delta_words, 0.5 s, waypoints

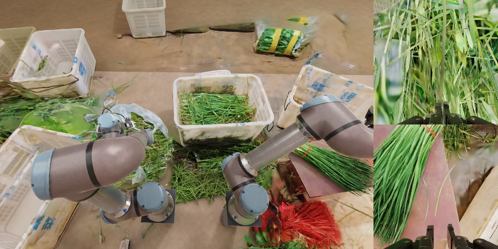R 948 888 542, 0 100 0, 3 0 100, 20. L -401 993 548, -13 96 26, 5 -26 97, 4. Camera 1438, -1 84 54, 100 1 0

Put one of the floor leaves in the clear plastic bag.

R near 1 tipaway 0 open 1 L tipaway 0 open 15
